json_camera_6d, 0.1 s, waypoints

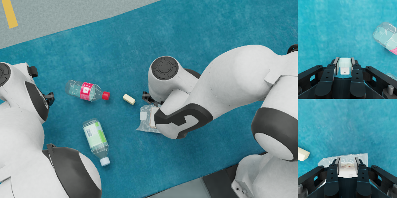R 46 15 1190, 2 29 96, 100 7 -4, 30. L -354 26 1135, 2 25 97, 96 -26 5, 23. Camera 1191, -1 -29 -96
{"right": {"position": [0.046, 0.015, 1.190], "rotation": [0.079, -0.955, 0.284, 0.997, 0.071, -0.040], "gripper": 0.030}, "left": {"position": [-0.354, 0.026, 1.135], "rotation": [-0.263, -0.932, 0.250, 0.965, -0.259, 0.050], "gripper": 0.023}}

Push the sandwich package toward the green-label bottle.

{"right": {"position": [0.045, 0.015, 1.191], "rotation": [0.082, -0.956, 0.281, 0.997, 0.075, -0.035], "gripper": 0.030}, "left": {"position": [-0.384, 0.032, 1.184], "rotation": [-0.383, -0.883, 0.272, 0.924, -0.372, 0.093], "gripper": 0.000}}
